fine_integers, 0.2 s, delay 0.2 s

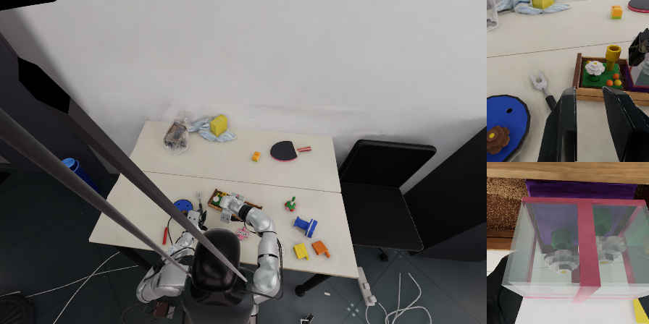R 383 -5 53, 48 -15 -86, 29 96 0, 70. L 297 132 106, 95 -18 -26, -19 -98 0, 22. Camera -119 -57 1012, 62 3 -79, 8 -100 3
38254,-507,5260,3801,25894,-1083,6999,29719,13160,10554,23942,-2236,18407,2152

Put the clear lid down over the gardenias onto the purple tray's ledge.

38190,-553,4721,3832,25916,-1130,6335,29721,13133,10564,23931,-2229,18419,2078
